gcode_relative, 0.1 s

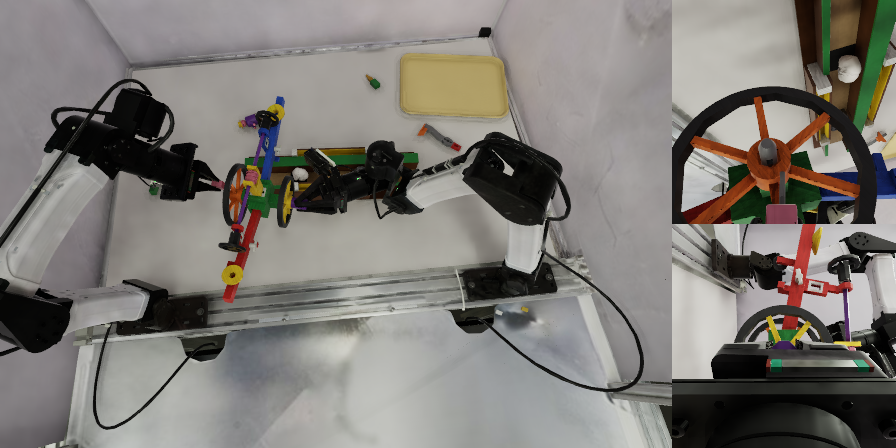R 172 57 185, -26 97 -1, 0 1 100, 21. L 211 219 234, 7 -52 -85, 94 -24 23, 12. Camera -145 5 885, 36 -2 -93, -9 -100 -2

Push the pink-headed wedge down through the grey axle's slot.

T1 G91 G1 X0.0 Y0.0 Z0.0 A0.0 B0.0 C0.0 S0.0
T2 G91 G1 X0.0 Y0.0 Z0.0 A0.0 B0.0 C0.0 S0.0
